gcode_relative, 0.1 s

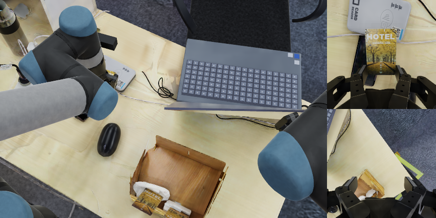R 337 -248 304, 1 1 -100, -66 -75 -2, 85. L 421 283 87, 0 0 -100, 12 -99 0, 50. Camera 12 -120 984, 42 20 -88, 43 -90 0

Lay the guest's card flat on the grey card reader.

T2 G91 G1 X8.7 Y-4.4 Z-6.1 A0.0 B0.0 C0.6 S49.9
